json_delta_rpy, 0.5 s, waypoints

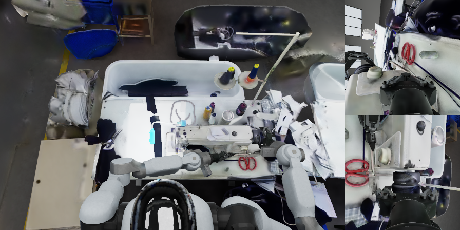R 417 -482 146, 59 10 -80, 81 0 59, 90. L 336 -357 52, 23 -86 -45, -20 41 -89, 0. Camera 7 -23 1416, 39 1 -92, 0 -100 -1

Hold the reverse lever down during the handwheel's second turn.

{"right": {"position": {"x": -0.1, "y": -0.7, "z": 0.1}, "rotation": {"roll": 0.0, "pitch": 0.0, "yaw": -0.1}, "grip": 0.73}, "left": {"position": {"x": -2.6, "y": 1.1, "z": -5.9}, "rotation": {"roll": 0.7, "pitch": 0.3, "yaw": -0.1}}}
